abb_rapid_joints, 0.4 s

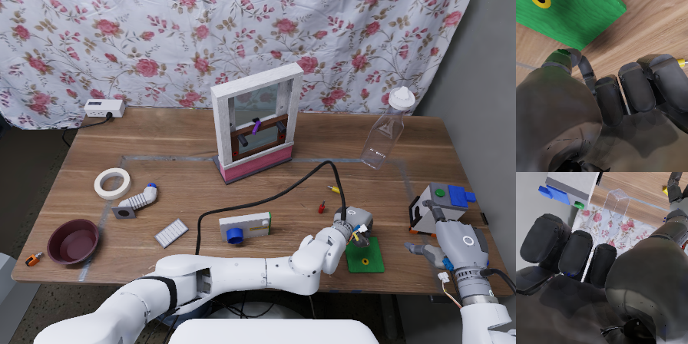R joints -147 -45 49 -148 -28 -21 -22, 356 -386 248, 58 8 -81, -76 41 -51, 94, tips -53 -117 233, -52 -228 233, -13 -144 134, 8 -147 132, 29 -154 129. L joints 15 -1 88 -89 25 51 -3, 417 -323 61, -5 -34 -94, 98 -18 1, 0, tips -51 161 218, -53 166 219, -25 147 126, -5 153 128, 13 161 121. Camera -9 17 968, 59 -1 -81, 1 -100 2
T_ROB_R: MoveAbsJ [-146.9,-45.1,48.9,-148.3,-27.6,-21.4,-22.5], vmax, fine, tool0;
T_ROB_R: g_MoveTo 94.0;
T_ROB_R: Set_thumb [-52.9,-116.9,233.0];
T_ROB_R: Set_index [-52.3,-228.3,232.7];
T_ROB_R: Set_middle [-12.7,-143.6,134.5];
T_ROB_R: Set_ring [7.8,-147.0,131.7];
T_ROB_R: Set_little [28.6,-153.7,128.9];
T_ROB_L: MoveAbsJ [14.9,-0.6,88.1,-89.0,25.3,51.2,-3.0], vmax, fine, tool0;
T_ROB_L: g_MoveTo 0.0;
T_ROB_L: Set_thumb [-50.6,161.1,218.3];
T_ROB_L: Set_index [-53.2,166.4,219.3];
T_ROB_L: Set_middle [-24.9,147.3,126.0];
T_ROB_L: Set_ring [-5.1,153.5,128.1];
T_ROB_L: Set_little [12.8,160.8,120.5];

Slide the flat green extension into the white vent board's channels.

T_ROB_L: MoveAbsJ [16.8,-1.0,88.2,-85.1,24.9,48.0,-0.5], vmax, fine, tool0;
T_ROB_L: Set_thumb [-50.8,160.9,218.4];
T_ROB_L: Set_index [-53.1,166.4,219.3];
